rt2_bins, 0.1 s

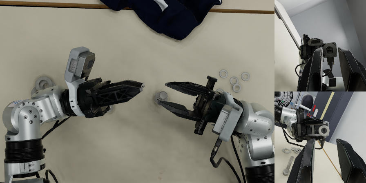R 302 -43 162, 25 93 29, 86 -35 38, 26. L 313 11 168, 12 -94 32, -36 26 89, 18. Camera 241 10 683, 13 0 -99, -3 -100 0

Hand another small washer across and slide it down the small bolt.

0 125 117 126 118 137 123 176 127 136 126 138 117 132 255
